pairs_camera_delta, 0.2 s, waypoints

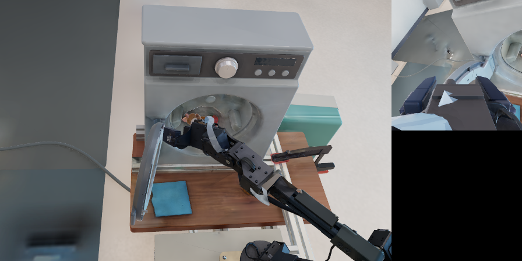R -36 8 693, -66 -21 72, 74 -3 67, 47. Camera 922, 11 -61 -78

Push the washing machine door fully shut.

position x=-31 y=+2 z=-21 rotation rx=-1.3 ry=-2.1 rz=-6.7 grip=+1
